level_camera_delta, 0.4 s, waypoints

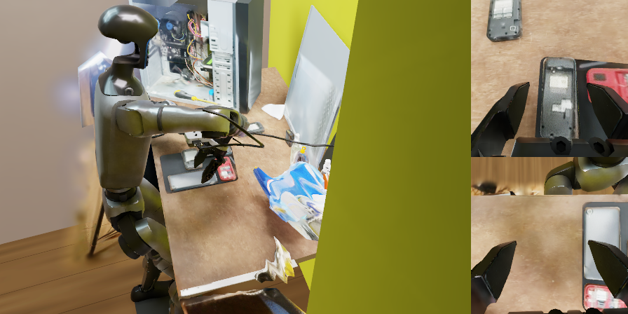R -103 808 937, -51 81 -30, -31 15 94, 80. L -72 884 1158, 69 69 19, 24 2 -97, 65. Camera 917, 0 63 78, 100 1 0

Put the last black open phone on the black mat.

R500500500500500500501 L500476499499502500511
